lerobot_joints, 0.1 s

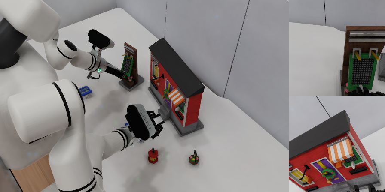R joints -4 105 -155 -105 -59 47 120, 344 -112 142, 86 21 -46, -5 -87 -50, 22. L joints -40 -97 -21 -98 3 78 73, 405 187 87, 68 10 -73, 15 -99 0, 6. Camera -104 -627 989, 41 54 -73, 80 -60 0
{"right_j1.pos": -4.2, "right_j2.pos": 104.7, "right_j3.pos": -155.1, "right_j4.pos": -105.4, "right_j5.pos": -58.7, "right_j6.pos": 46.8, "right_j7.pos": 119.7, "right_grip.pos": 35, "left_j1.pos": -39.9, "left_j2.pos": -96.8, "left_j3.pos": -21.4, "left_j4.pos": -98.1, "left_j5.pos": 3.3, "left_j6.pos": 77.9, "left_j7.pos": 72.8, "left_grip.pos": 9}

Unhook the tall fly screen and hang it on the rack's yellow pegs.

{"right_j1.pos": -4.2, "right_j2.pos": 104.7, "right_j3.pos": -155.1, "right_j4.pos": -105.4, "right_j5.pos": -58.7, "right_j6.pos": 46.8, "right_j7.pos": 119.7, "right_grip.pos": 35, "left_j1.pos": -38.4, "left_j2.pos": -98.2, "left_j3.pos": -19.3, "left_j4.pos": -96.1, "left_j5.pos": 8.0, "left_j6.pos": 77.3, "left_j7.pos": 70.8, "left_grip.pos": 3}
